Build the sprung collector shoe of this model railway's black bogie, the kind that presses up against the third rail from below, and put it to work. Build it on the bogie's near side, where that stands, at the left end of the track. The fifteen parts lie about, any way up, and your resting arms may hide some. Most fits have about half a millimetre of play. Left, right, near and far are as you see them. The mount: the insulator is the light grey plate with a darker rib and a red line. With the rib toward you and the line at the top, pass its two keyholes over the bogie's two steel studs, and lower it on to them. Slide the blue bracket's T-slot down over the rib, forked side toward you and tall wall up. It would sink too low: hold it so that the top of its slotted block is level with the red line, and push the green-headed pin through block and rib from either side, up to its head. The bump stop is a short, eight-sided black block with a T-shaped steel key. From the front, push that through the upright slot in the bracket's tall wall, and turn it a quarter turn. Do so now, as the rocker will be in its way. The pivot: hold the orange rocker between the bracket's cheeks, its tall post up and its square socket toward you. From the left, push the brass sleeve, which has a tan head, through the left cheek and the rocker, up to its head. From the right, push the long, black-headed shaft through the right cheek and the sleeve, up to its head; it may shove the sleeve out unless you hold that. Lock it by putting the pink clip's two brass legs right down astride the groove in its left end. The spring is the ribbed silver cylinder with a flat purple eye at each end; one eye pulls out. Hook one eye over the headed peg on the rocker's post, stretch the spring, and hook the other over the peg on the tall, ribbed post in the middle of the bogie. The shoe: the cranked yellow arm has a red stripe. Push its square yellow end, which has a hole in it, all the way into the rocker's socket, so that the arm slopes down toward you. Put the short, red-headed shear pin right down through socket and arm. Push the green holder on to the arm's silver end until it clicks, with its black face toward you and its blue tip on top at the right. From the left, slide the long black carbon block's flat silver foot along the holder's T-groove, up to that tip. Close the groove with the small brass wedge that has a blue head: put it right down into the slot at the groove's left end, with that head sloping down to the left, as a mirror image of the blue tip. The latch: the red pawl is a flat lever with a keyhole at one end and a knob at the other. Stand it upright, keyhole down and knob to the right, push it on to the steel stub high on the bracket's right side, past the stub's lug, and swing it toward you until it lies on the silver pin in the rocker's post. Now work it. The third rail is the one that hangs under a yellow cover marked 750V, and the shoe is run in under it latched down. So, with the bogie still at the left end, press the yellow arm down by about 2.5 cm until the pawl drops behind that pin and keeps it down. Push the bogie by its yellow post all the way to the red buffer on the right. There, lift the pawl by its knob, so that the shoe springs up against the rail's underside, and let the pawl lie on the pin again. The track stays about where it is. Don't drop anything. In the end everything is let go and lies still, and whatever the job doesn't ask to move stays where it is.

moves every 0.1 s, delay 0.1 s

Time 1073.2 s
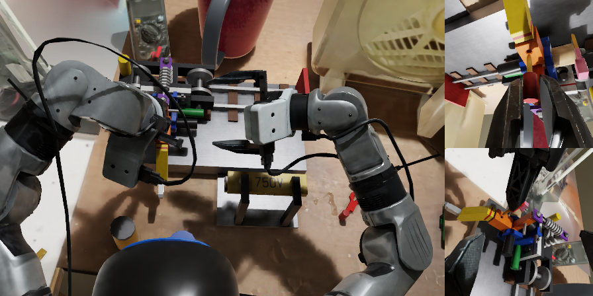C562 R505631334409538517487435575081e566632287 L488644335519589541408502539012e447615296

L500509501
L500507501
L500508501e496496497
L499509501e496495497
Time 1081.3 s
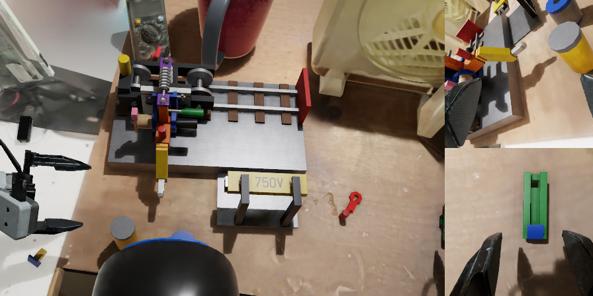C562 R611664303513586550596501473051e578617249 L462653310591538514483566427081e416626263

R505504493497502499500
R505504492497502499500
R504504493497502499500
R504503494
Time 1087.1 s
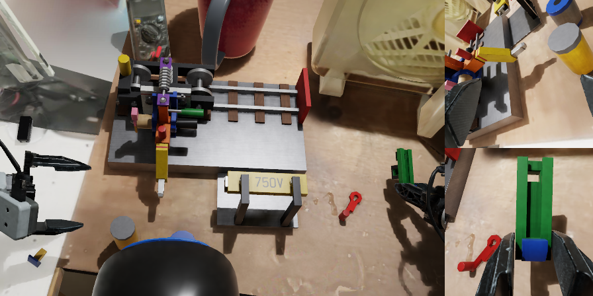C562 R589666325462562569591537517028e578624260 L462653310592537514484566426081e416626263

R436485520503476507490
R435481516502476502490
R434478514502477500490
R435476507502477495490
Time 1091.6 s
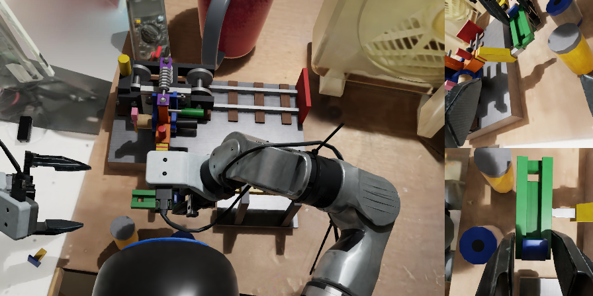C562 R493659310451587499499500600028e553622298 L462653310592537514484566426081e416626263

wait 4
R500503500
R500507501
R501510501501500499490
R501513500
R502513501
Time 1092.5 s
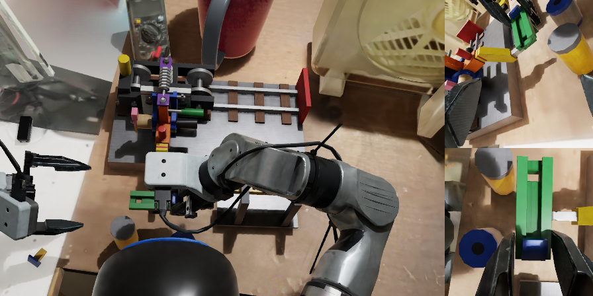C562 R493660310450587499498500600028e553622298 L462653310592537514484566426081e416626263

R502513502e504500498
R502513502501500499490e504499498
R502513501
R501509499
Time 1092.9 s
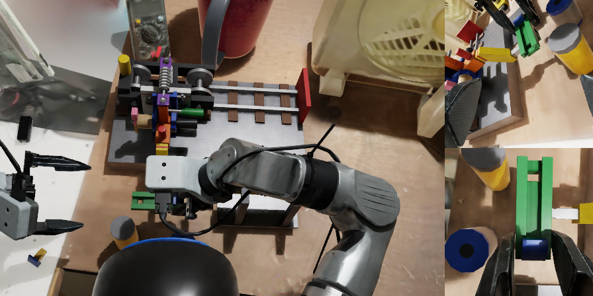C562 R493663311451587501498498600028e553623298 L462653310592537514484566426081e416626263

R503506499
R503504499
R503504500
R502504499
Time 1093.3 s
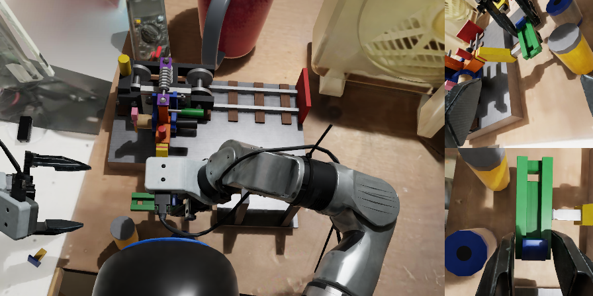C562 R493664311450587501498498600028e554623298 L462653310592537514484566426081e416626263

R502503499
R503503499
R503503499
R502504498
R503504499
R503503499
R502503499
R502503499
R502503499
R502503498
R502503498
R502503498
R502503499
R502503499
R502503500
R502503499
R502503499
R502503499
R502502500
R502502499
R502503499
R502503499
R502502499
R502502499
R502502500
R502502500
R504503499501500499490
R505504498
R504504498
R503502499
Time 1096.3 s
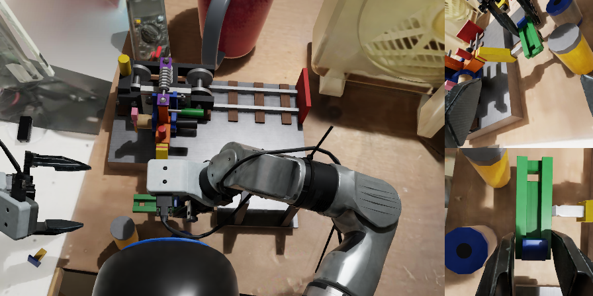C562 R493665311451587501498498600028e554623297 L462653310592537514484566426081e416626263

R502501500
R502502500
R501502500
hold
R502502500
R502502499
R501502499
R502502500
R502502499
R502502499
R502502499
R502502502
R501502504
R502502507
R502501509
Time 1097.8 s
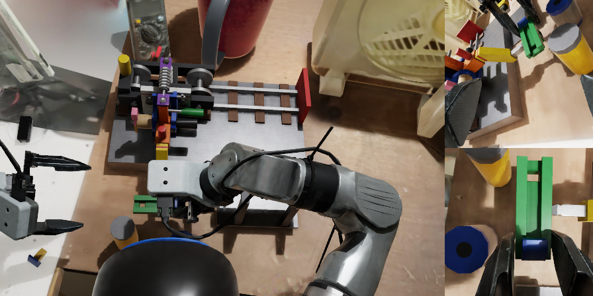C562 R494665311451587501498498600028e554623297 L462653310592537514484566426081e416626263

R501500506
R501500504
R501501502
hold
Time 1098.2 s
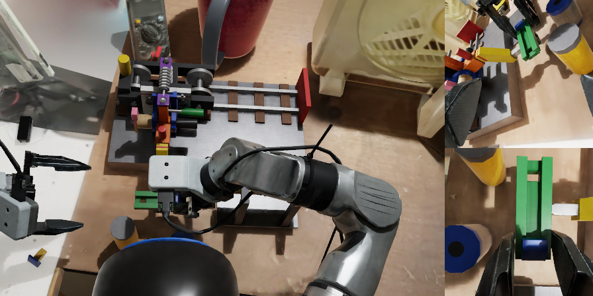C562 R494665313451587501498498600028e554623297 L462653310592537514484566426081e416626263

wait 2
R501500500
R501500498
R500499497
R500499496500501500490
R500499498
R500499500
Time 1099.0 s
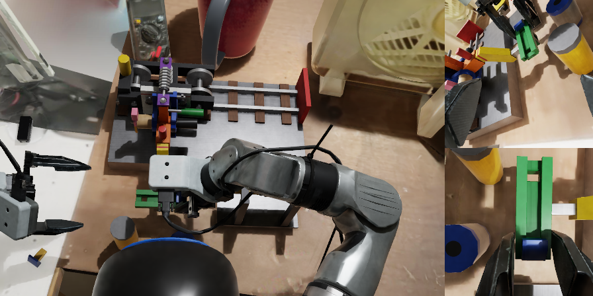C562 R494665313452587503499497600028e554623297 L462653310592537514484566426081e416626263

R500500502
R500501503
R500501503
hold
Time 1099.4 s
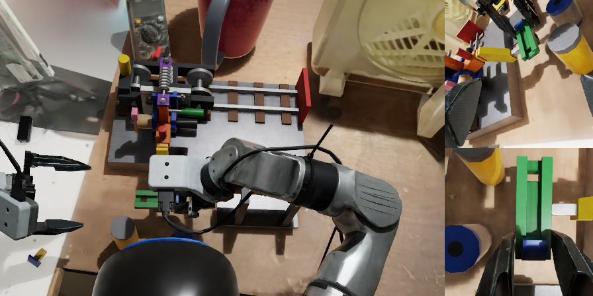C562 R494665313451587502499497600028e554623297 L462653310592537514484566426081e416626263

hold
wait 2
R500499502
R499499505
R499499506
